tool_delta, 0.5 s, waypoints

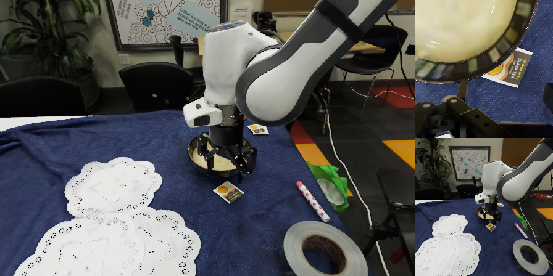R 39 406 430, 1 100 2, 84 0 -54, 82. Camera 479, -1 56 83, 100 2 0

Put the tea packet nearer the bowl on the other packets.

R484506545501523496500
